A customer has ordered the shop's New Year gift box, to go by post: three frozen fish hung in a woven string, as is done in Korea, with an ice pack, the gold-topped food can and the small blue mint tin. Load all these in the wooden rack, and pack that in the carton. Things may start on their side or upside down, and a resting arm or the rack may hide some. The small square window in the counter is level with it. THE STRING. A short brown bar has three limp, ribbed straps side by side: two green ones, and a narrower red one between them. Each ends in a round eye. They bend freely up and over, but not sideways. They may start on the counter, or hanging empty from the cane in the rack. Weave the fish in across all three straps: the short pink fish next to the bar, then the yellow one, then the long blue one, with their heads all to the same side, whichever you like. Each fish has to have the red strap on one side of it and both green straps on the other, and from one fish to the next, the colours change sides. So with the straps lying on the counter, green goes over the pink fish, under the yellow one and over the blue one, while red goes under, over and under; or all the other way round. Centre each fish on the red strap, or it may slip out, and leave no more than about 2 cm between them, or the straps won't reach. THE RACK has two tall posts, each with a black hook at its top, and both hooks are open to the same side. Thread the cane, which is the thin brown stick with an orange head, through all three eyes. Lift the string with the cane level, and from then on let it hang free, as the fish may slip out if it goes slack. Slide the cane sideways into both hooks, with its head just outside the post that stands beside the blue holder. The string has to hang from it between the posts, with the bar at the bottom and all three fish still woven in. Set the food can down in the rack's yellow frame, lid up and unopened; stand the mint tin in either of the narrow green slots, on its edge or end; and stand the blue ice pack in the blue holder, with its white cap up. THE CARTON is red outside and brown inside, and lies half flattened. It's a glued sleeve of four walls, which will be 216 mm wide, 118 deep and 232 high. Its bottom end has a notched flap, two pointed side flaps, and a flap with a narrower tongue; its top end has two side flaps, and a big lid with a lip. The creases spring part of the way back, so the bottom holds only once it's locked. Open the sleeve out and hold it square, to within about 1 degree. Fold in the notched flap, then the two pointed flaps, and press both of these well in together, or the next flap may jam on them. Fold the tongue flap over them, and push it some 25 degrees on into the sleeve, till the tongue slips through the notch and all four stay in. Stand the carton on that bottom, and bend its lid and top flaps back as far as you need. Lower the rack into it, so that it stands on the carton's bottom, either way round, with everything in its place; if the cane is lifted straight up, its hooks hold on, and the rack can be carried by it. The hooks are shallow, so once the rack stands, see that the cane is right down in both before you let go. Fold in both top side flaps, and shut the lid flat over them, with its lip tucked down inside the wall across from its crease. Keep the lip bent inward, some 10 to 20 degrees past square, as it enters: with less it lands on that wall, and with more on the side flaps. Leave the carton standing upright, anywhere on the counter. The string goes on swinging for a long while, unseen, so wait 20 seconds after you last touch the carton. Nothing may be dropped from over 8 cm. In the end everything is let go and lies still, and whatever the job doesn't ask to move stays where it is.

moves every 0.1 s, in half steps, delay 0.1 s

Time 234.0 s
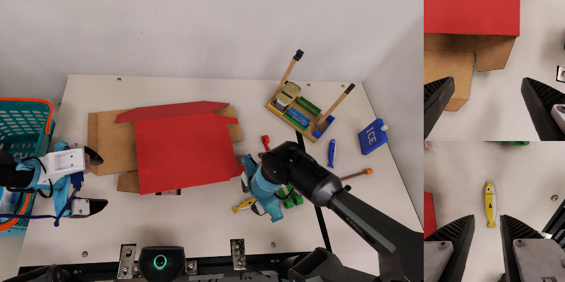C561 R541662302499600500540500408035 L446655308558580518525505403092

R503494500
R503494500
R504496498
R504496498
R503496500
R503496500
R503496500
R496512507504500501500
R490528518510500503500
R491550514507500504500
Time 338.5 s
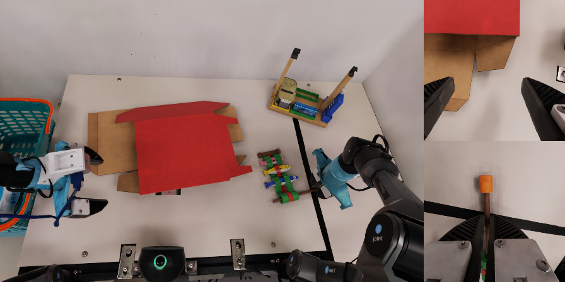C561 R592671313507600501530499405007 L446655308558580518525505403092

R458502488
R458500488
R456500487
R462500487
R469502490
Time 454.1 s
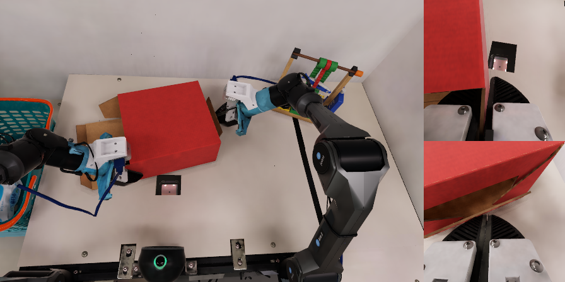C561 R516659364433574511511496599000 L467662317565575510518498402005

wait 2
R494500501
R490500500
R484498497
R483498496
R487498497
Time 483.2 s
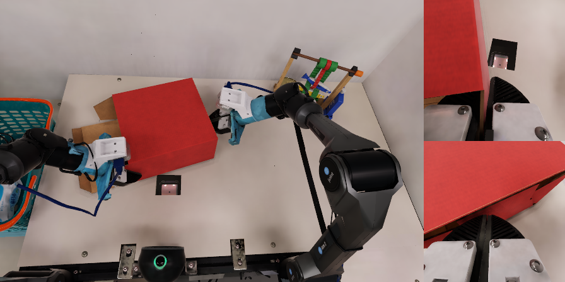C561 R510655355430570513512494599000 L466663317564576510518497402005

R479502475493492502500 L504500498
R480502473493490502500 L504500498
R480500473495490503500 L504500498
R480500473495490503500 L504500498
R480502473493490502500 L504500498
R480502473493490502500 L504500498
R480500473493490502500 L504500498
R480500473495490503500 L504500498
R480500473495490503500 L504500498
R476500472495490503500 L504500498
R472502471495492503500 L504500498
R469502469493490502500 L504500498
R464502465493490502500 L504500498
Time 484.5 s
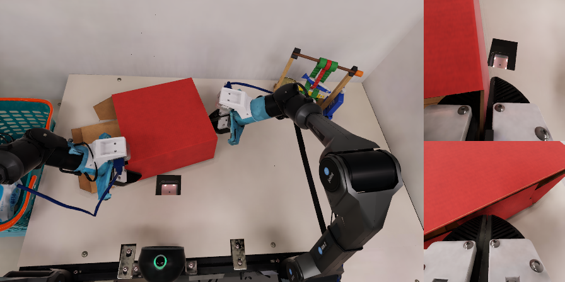C561 R509655356430570514513494599000 L466663317564576510518497402005

R467500465493488502500 L504500498
R473500467493488502500 L504500498
R482500472495490503500 L504500498
R482500472495492503500 L504500498
R483500473493490502500 L504500498
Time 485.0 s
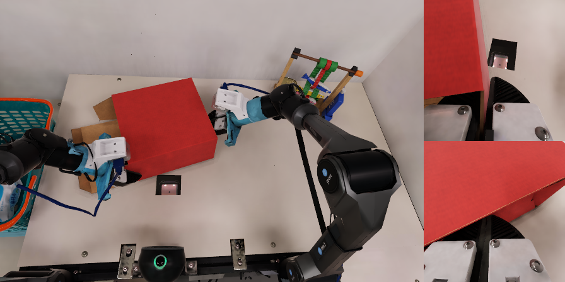C561 R507655354430570513512494599000 L466663317564576510518498402005

R482500475493490502500 L504500498
R482498475495490503500 L504500498
R482498475495490503500 L504500501
R482498475495490503500 L506500499
R482498475493490502500 L504500498
R482498475493490502500 L504500498
R482498475495490503500 L506500499
R482498475495490503500 L504500498
R478500474495490503500 L503500500
R473500473495492503500 L504500501
R470500470495492503500 L504500498
R466500466493490502500 L504500498
R467498468493490502500 L506500499
R469498469492490504500 L506500499
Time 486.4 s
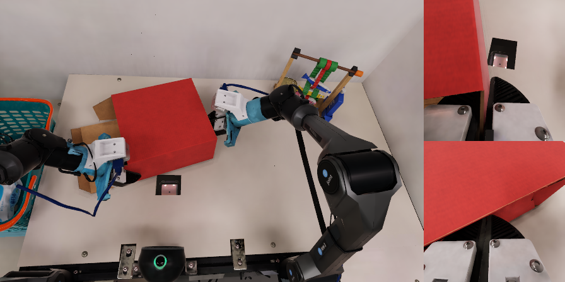C561 R507656354430570513512494599000 L465663317564576510518498402005

R470498467492490504500 L508498499
R470498467492490504500 L508498499
R470498467492490504500 L508498499
R470498467492490504500 L508498499
R470498467492490504500 L508498499
R470498467492490504500 L508498499
R470498467492490504500 L508498499
R470498467492490504500 L508498499
R470498467492490504500 L508498499
R470498467492490504500 L508498499
R470498467492490504500 L508498499
R500500500500500500500 L508498499
L508498499
R497500497 L508500499
R497500497 L508498499
R489502485 L508498499
R479502472 L508498499
R469504459 L507498504
R458506447499494502500 L508496506
R447504435495490503500 L510492510503498497496
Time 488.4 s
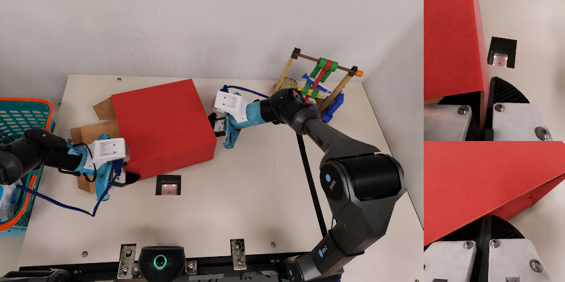C561 R508656354432571518517491598000 L465663316563577510517498401005

R436502424493488505500 L513490513504496495496
R436502424491484505500 L514490514504496495496
R436502426488480508500 L515490513503496497496
R439500426485476509500 L517490514503496497496
R439500426484476510500 L518490512503496497496
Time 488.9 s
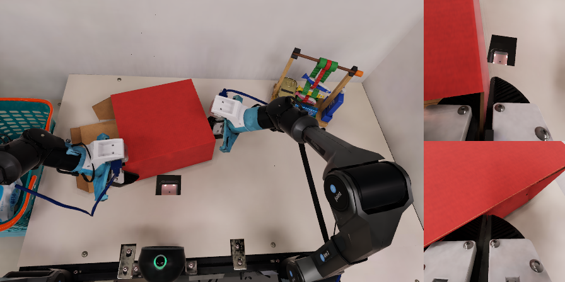C561 R508657354435571526523485596000 L464663316563577510517499401005

R438500425484476510500 L518490512504496495496
R439500426484476510500 L518490512504496495496
R454496446482476509500 L516494508501498496496
R468494466484474507500 L516496503
R480492481484476507500 L516496503500498497496
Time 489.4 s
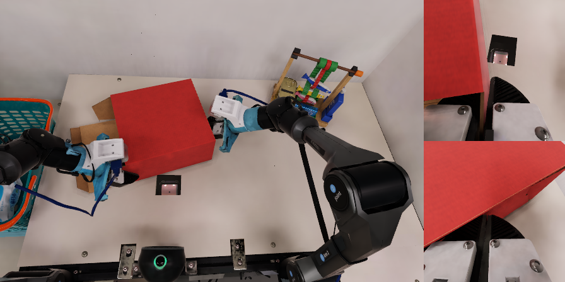C561 R507657354434571525522486596000 L464663316563577510517499401005

R492492494485480509500 L516498500
R495494491488484505500 L513500500
R492496488492488504500 L508500499
R493498486493492502500 L506502499
R493500486493492502500 L506502499
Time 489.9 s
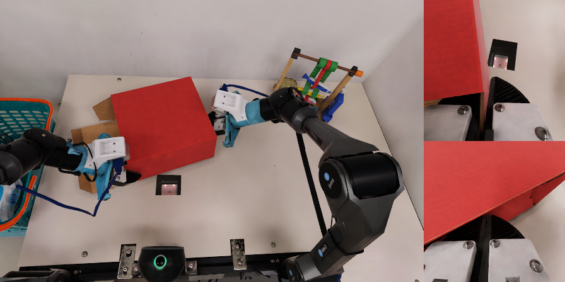C561 R507656355431570517516491598000 L465662317564576510519498402005

R490500487493492502500 L506502499
R490500487493492502500 L506502499
R492500488496494502500 L504502498
R493500486496494502500 L504502498
R493500486496494502500 L506502499
R492500488496494502500 L506502499
R492500488496494502500 L504502498
R493500486496494502500 L504502498
R493500486496494502500 L506502499
R490498481492490504500 L506502499
R486498476489486507500 L506502499
R486496473490480510500 L504504498
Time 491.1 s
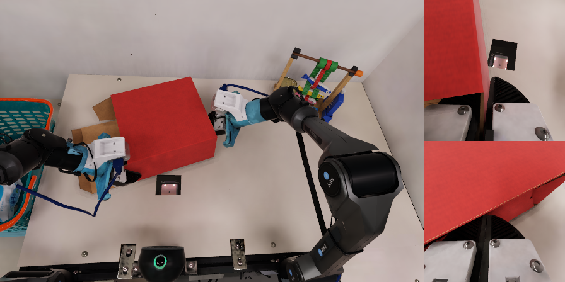C561 R507656355430570516514492599000 L466662317564576510519498402005

R487496471490476512500 L504504498
R486496473490474512500 L503502500
R489496475491474514500 L502504501
R491500485493476512500 L502504501
R495502493497480510500 L502504501
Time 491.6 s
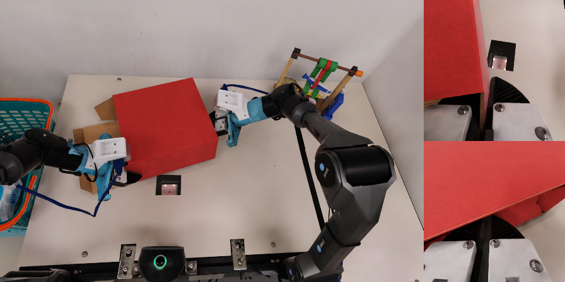C561 R506656353425566505505497600000 L466662316565576510517498402005

R494504492499484507500 L500504503
R490504490499490504500 L500504503
R489506485497492503500 L502504501
R486506483499494502500 L502504501
R485506480499492502500 L500504503
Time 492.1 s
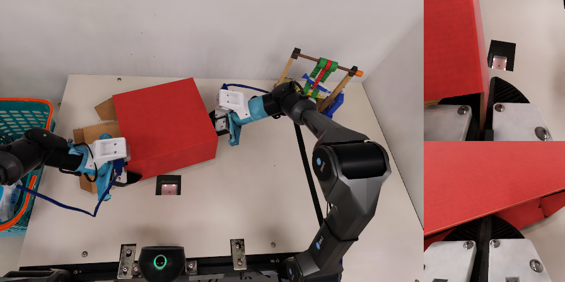C561 R506656353423564502500498600000 L466662316565576510517498402005

R485506477497492503500 L500504503
R490504481499492502500 L500504503
R491504482497494500500 L500504503
R491504482497494500500 L500504503
R491504482497494500500 L500504503
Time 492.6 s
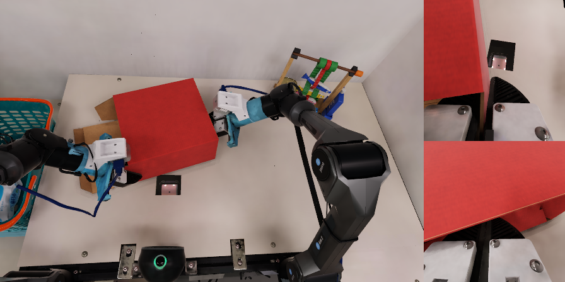C561 R505656352423564501499497600000 L466662316565576509517498401005

R491504482497494500500 L500504503
R493502484497494500500 L500504503
R491502482497494500500 L500502503
R490502484497494500500 L500504503
R491502482497494500500 L502504504
R493502484497494500500 L502502504
R491502482497494500500 L500502503
R490502484497494500500 L500504503
R493502484497494500500 L502504504
R490504484497494500500 L502502504
R487506484499494502500 L500502503
R485508480497494500500 L502502504
R484510479497494500500 L502502504
R485508480497494500500 L502502504
R488506483497494500500 L502502504
R491504482497494500500 L502502504
R491504482497494500500 L502502504
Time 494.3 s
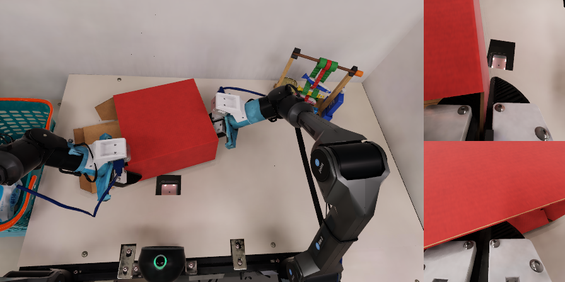C561 R504657351423564501500498600000 L466662316564576509516498401005

R497502487 L502502504
R503500490497496500500 L502502504
R512498495497500500500 L502502504
R524496499497504500500 L502502504
R533494504497506500500 L502502504
R538492511499508502500 L499504504
R543492517500510500500 L495504503
R549492522501512498500 L492506504
R548494527501514498500 L489508504
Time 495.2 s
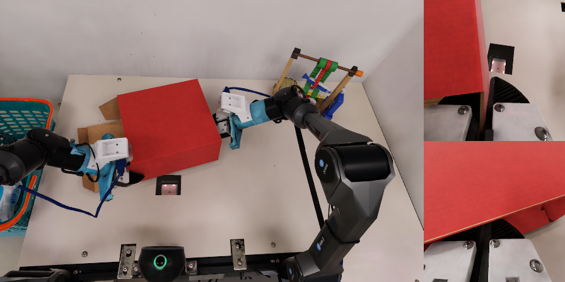C561 R507656351422562502502500600000 L468661316566575509516498401005

R548496530503514497500 L489508504
R541500526503512497500 L487508503
R535502524503510497500 L487508503
R532502524504510495500 L487508503
R531504523504508495500 L487508503
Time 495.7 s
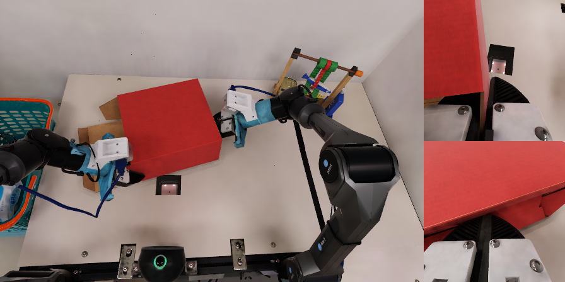C561 R509655351421562503504500600000 L468661316566575509516498401005

R531504523504508495500 L487508503
R529504521504508495500 L487508503
R529504521504508495500 L487508503
R529504521504508495500 L489508504
R529504521504508495500 L490508502
R529504521504508495500 L490506502
R523504519504506495500 L490506502
R518504515504506495500 L492506501
R511502512 L492506501
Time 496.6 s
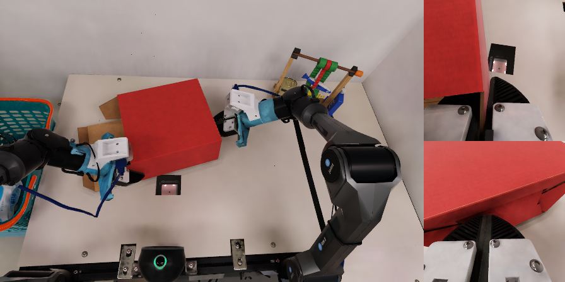C561 R512655353422562505507500600000 L468661317565575510517499401005

R508502509 L493506499
R508502506 L493506499
R506502505 L494506498
R506502505 L494506498
R506502505 L494506498
R506502505 L494506498
R506502505 L494506498
R505502507 L494504498
R503502505 L494504498
R503500505 L497504497
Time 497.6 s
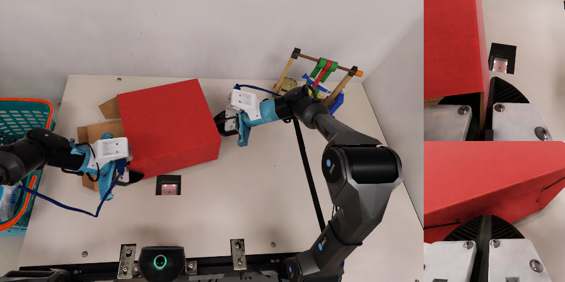C561 R512655353422563506508499600000 L467662317565575510517499401005

R502500504 L497504497
R502500504 L497504497
R502500504 L497504497
R502500504 L497504497
R502500504 L497504497
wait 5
R513492497
R525486495503502497500
R557466488506506492500 L499488492497504500496
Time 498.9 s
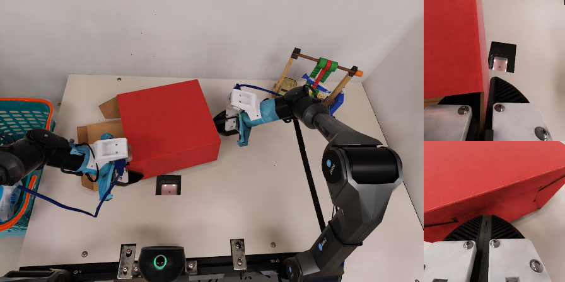C561 R513655354423563508508498600000 L467662317565575510517499401005

R581452481508510491500 L501474483494506501496
R599440481509516489500 L498460477495514506496
R606434481512520489500 L498446477498520509496
R594436484509520492500 L493444486509532520496
R577438486508518496500 L491446492517544530496
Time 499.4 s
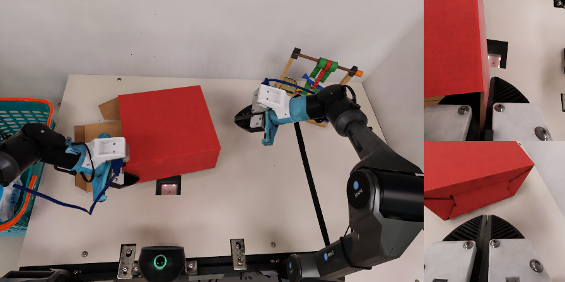C561 R531642353430568522519487597000 L465658313561579504512496401005

R561446486502526501500 L489446504529546534496
R554452485497534503500 L488444511534542534496
R551454482495540506500 L490434515541538532496
R550454484494544508500 L492426516544536531496
R551454482494548511500 L495424519545536530496
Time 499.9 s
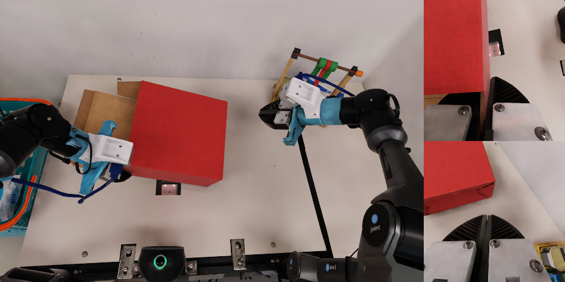C561 R544630350436567538539485591000 L462649314542591505482514403005

R549454481495548512500 L495424522547536528496
R550454477497550513500 L493424528548536527496
R550454477500552513500 L493422533548538527496
R547452474500556516500 L495422537548540530496
R543452473502560517500 L497422541547542531496
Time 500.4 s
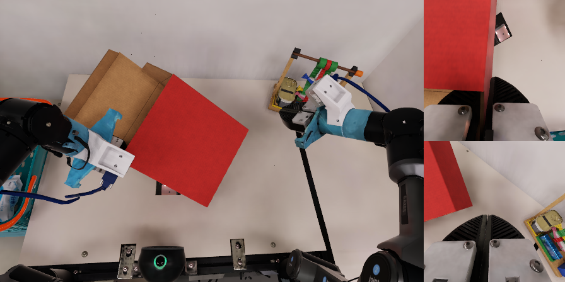C561 R554619345448563557568491572000 L459637317526594522454532417005

R528454476503552515500 L500422544544542531496
R517458480503544515500 L502422548544540531496
R501460486507530511500 L504424552543540536496
R490460490509518508500 L507426558543540539496
R481460495512510505500 L515428567544536541496
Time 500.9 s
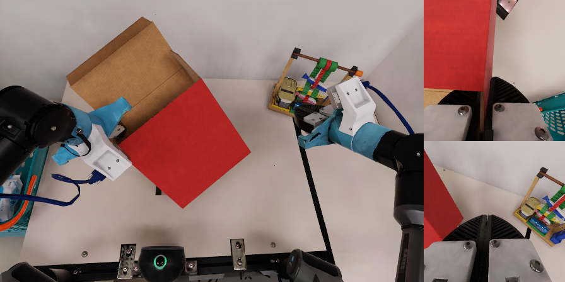C561 R557609340463557573588496548000 L458624325513590542425536445005

R476460498513508506500 L520430573542534543496
R473460501513506506500 L533436576542530543496
R472460500512506507500 L543440577541528542496
R473460498512504507500 L554450570538528542496
R474456497514504509500 L560458565535528542496
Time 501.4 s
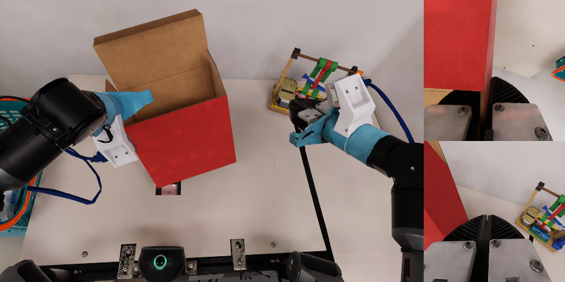C561 R551601338463549579589496545000 L462615338497579561406519471005

R474452494515502510500 L565472554531528544496
R472450493515502510500 L567482545528528544496
R475458492511500509500 L561490533523524535496
R478466492508500509500 L557494522518520525496
R488476495506500505500 L544500513512514510496
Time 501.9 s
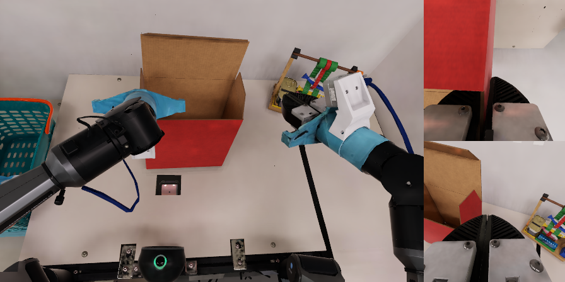C561 R545594336460542582590498545000 L471615345487568572401494488005

R497482500506502502500 L535512508506510502496
R502488504 L523520506503508500496
R503490505 L519524505502506501496
R503490505 L515524504
R503492505 L512520502
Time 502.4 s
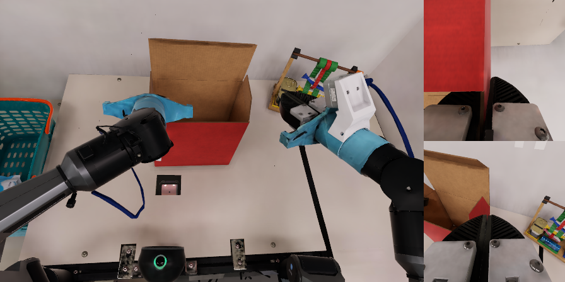C561 R543592335459539582589500545000 L475618346488565575401491491005

R503492505 L512512502
R503492505 L513504503
R503492505 L513502503
R503492505 L512502502
R503492505 L512502502
R503492505 L512502502
R503492505 L512502502
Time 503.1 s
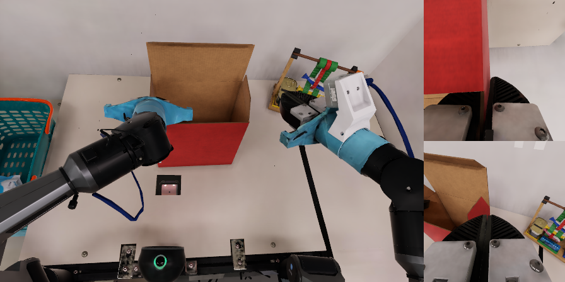C561 R543592335459539582590500544000 L475620346488565575401491492005

R502494504 L512502502
R502494504 L512502502
R502494504 L509502502
R502494504 L507502501
R502494504 L506502502
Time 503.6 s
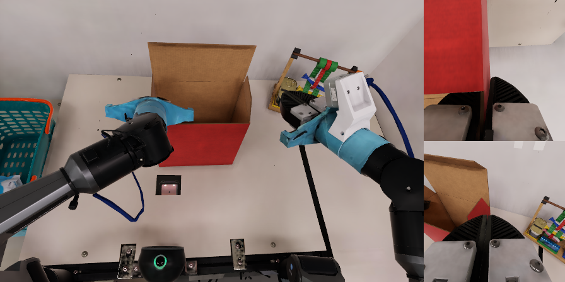C561 R543592335459539583590500544000 L476620346489564576401491493005

R502494504 L504502501
R502494504 L504502501
R502494504 L504502501
R502494504 L504502501
R500496503 L504502501
L504502501
L504502501
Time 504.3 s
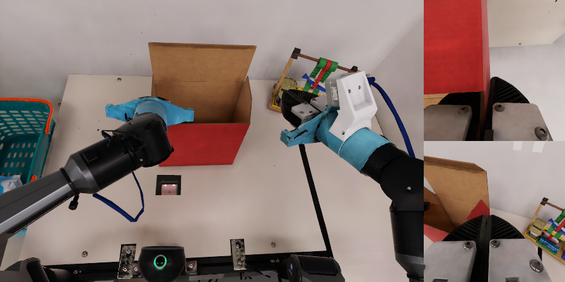C561 R544591335460538583590499544000 L476620346489564576401491493005

L504502501
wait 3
R504498514505506491500
R508494528512510482500 L502502501
R490490531512510482500 L502504501
R469490529510506488500 L500506500499498502496
R451498524504504495500 L501506498
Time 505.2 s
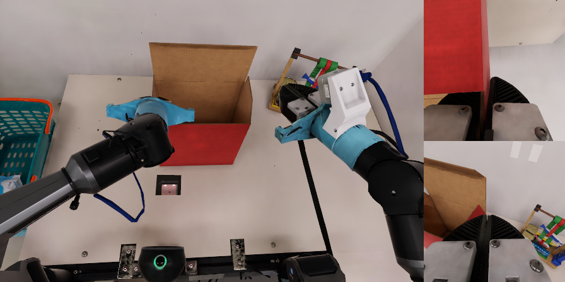C561 R543589337465536586591490541000 L477620347489564576401491493005

R448506522498504499500 L500506500
R443504525 L500506500
R439500527500506503500 L498506499
R423500530499506507500 L498506499
R412500531498506512500 L498506499
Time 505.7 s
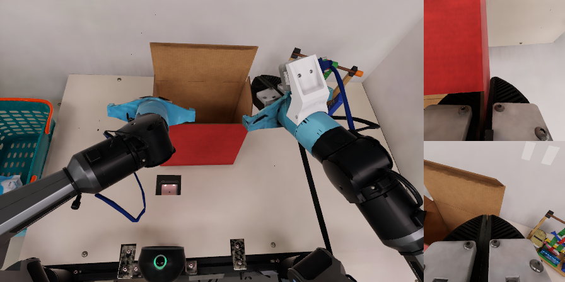C561 R528590343466537587591489540000 L477620347489564576401490494005

R418516536494502516500 L498506499
R430532538492500519500 L498506499
R453538547491500514500 L498506499
R468536554494500511500 L498506499
R485520565495502506500 L498504499
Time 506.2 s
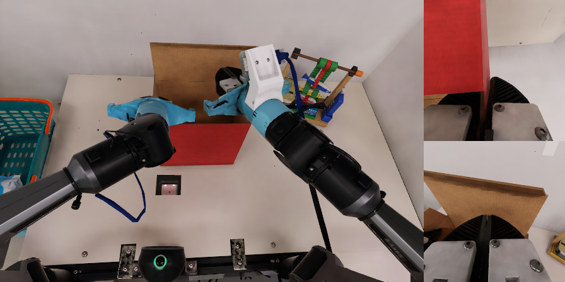C561 R513595350463536585592501540000 L477620347489564576401490494005

R494506570495504506500 L498504499
R498498574 L498504499
R499498577501502498500 L498506499
R504508573504500493500 L498504499
R509516570505500488500 L498504499
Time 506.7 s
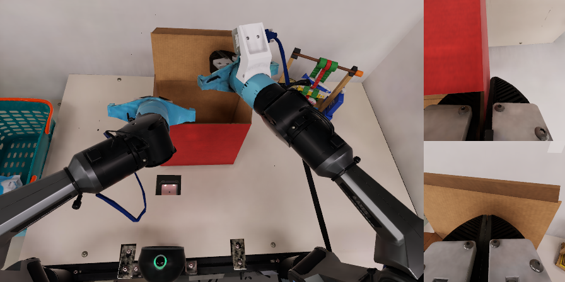C561 R510596365463537585592504538000 L477620347488564576401490493005

R529520534501508480500 L498504499498500499536
R548522501500516474500 L498504499498500499536
R561512454497526479500 L497502497498500499526
R565502419496532486500 L496492499501500498507
R549496403497530497500 L488476498506498499500
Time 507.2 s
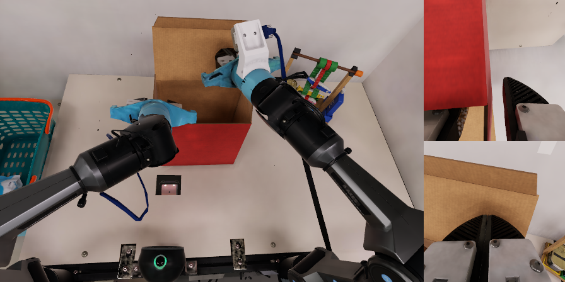C561 R516599367474540588595493531000 L477622347488565575401489493039

R533494403499524504500 L483464499509498502500
R514518421499512507500 L474444500516498503500
R502540434499502507500 L467422499520498504500
R501552454496500507500 L464410496523498501500
R506548468495502506500 L463408495521498499500
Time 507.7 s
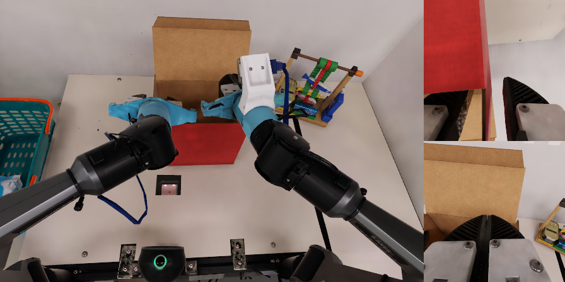C561 R518600349480540589597498523000 L477618347487561578401488494039

R507528482 L471422494517498498500
R508512491 L477436494514498496500
R508504496 L481448495511500496500
R510502498 L483458496508500496500
R510502498 L483462499507498498500
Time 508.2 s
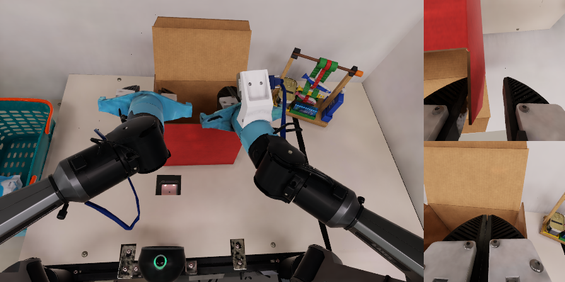C561 R517605346479541589597501523000 L475610346488556582401488493039

R510504498 L483464499507498498500
R510504498 L483464499507498498500
R510504498 L483466499507498498500
R510504498 L484466497507498498500
R510502498 L484466497507498498500
R507502498 L483466499507498498500
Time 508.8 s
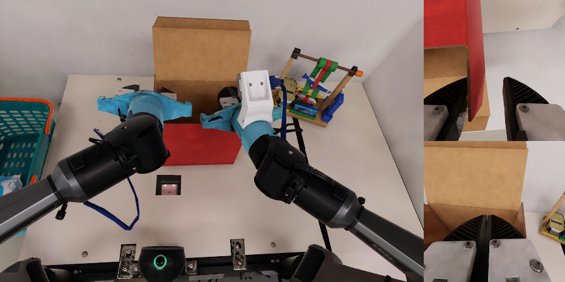C561 R518605346479541589597501523000 L475610346488556582401489493039

R506502499 L483466499507498498500
R506502499 L483466499507498498500
R506502499 L483466499507498498500
R506502499 L483466499507498498500
R506502499 L483468499507498498500
R506502499 L486472499507500498500
R506502499 L490480500
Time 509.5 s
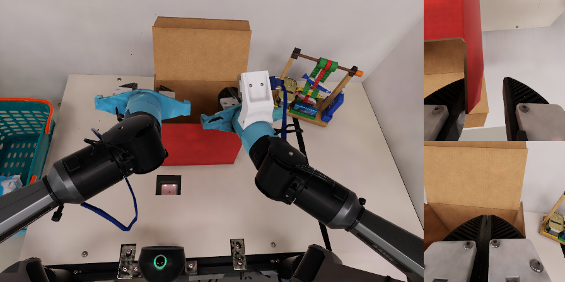C561 R518605346479541589597501523000 L474608346488555583401489492039

R506502499 L492486501
R506502499 L492490501
R504502501 L490490500
R504500501 L492492501
L492492501
L493492499
L493492499
L490492500
L490492500
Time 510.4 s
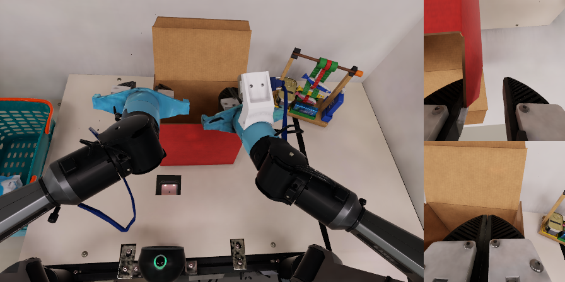C561 R518605346479541589597500523000 L474607346488554583401489492039

L492492501
L492492501
L492492501
R506500499499498502500 L484492500
R510500498499496504500 L478490498
R518502500 L470492499
R524504502 L464496499
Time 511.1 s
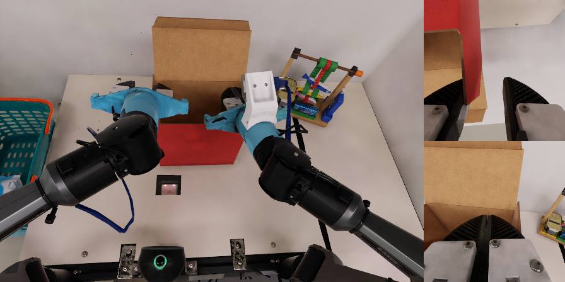C561 R520604346479540589597501523000 L473606346488554584401490492039

R532510503 L460502498
R536514504500498500500 L456508497
R539522503498500499500 L462494489500498497500
R539528503497502497500 L470478480501498493500
R538514492493506496500 L479456472500498487500
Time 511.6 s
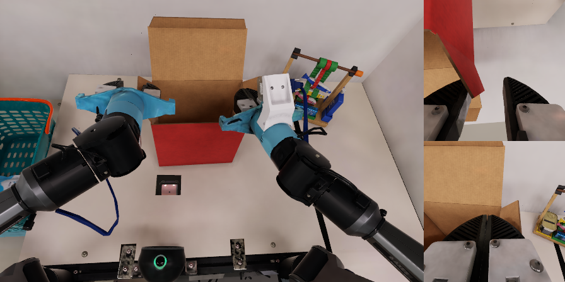C561 R527606346478540589597502523000 L467605345489553584401491493039

R534498481490510497500 L484444466501500483500
R511466468490504502500 L488458461496496471500
R488436461492496509500 L489474460491492461500
R487432471494488511514 L485514459476478441492
R499440486494484508508 L478542461462464424492
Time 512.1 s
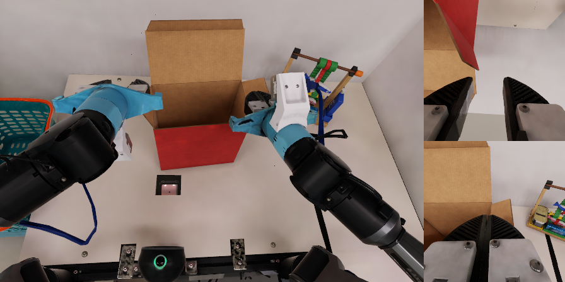C561 R531601342480544587598504521002 L464598338495556583401507490038

R522464508493484502509 L473556460455448411487
R538478523495486496500 L476554457452440401491
R544486531496484492510 L484540456455436398488
R544486534498484490507 L492530457456434399491
R554490542497480485513 L505516460459432399488
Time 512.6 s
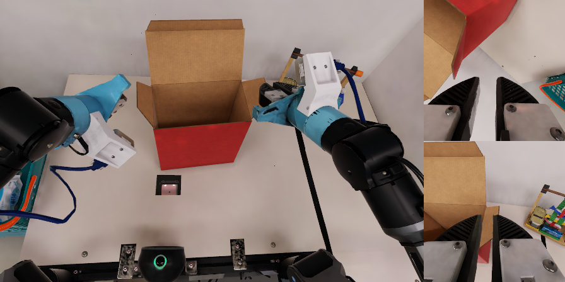C561 R539595343474550582596504529016 L458608331509577563433552446019

R564498548494478479510 L512504463460432397492
R584500559495478472508 L518484468460432394488
R600500567496478468500 L523470475463434394491
R597504568497480466500 L524450484466434394500
R587508561501482467500 L522438489467436392500
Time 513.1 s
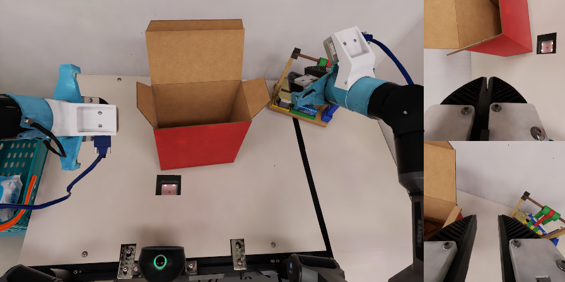C561 R557595354474559576591488541030 L459607325536577552509553416000

R583524563502474460507 L513428497472440399500
R586534569502464450507 L506422502475444404500
R591548575502456442511 L498430506481454422500
R594558581501452439508 L492442506485462436500
R591560581501452439507 L489462507492472457500
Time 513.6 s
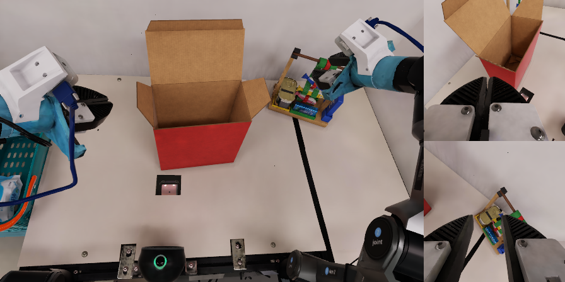C561 R574601366478566572574463557039 L460595325556559558562517423000

R591560578501452439500 L488478505495480472500
R577550567501460449500 L492486504497488485500
R565542556502466457500 L495490503500492490500
R544528541503476471500 L499492502501494493500
R530516530502484481500 L499492502502496494500
